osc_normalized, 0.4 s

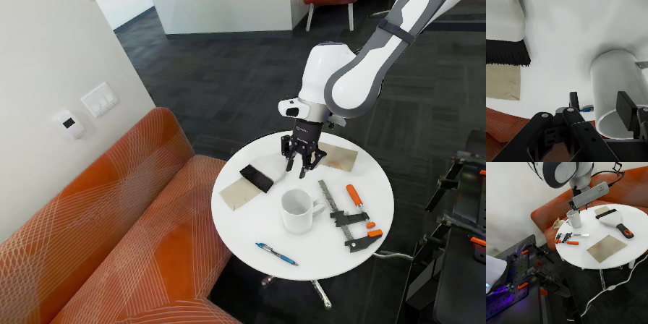R 582 107 141, 10 43 -90, -98 20 -1, 44. Camera 354 528 718, 50 -48 -72, -82 -54 -20

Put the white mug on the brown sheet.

[0.029, 0.211, 0.077, 0.106, -0.024, -0.078, 0.01]
